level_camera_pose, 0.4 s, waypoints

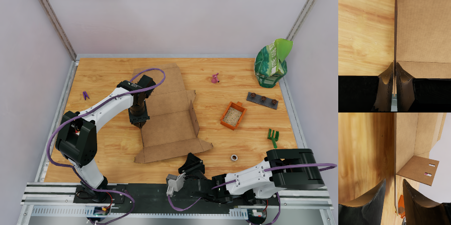R 76 902 301, -47 44 77, -9 -88 46, 29. L -136 864 436, -7 99 15, 98 4 20, 2. Camera 956, -1 87 50, 100 1 0
R519726325453544577491412546029 L466716359493599515598504520002

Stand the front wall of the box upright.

R517728329451545574491413548030 L466716359492598516598505520000
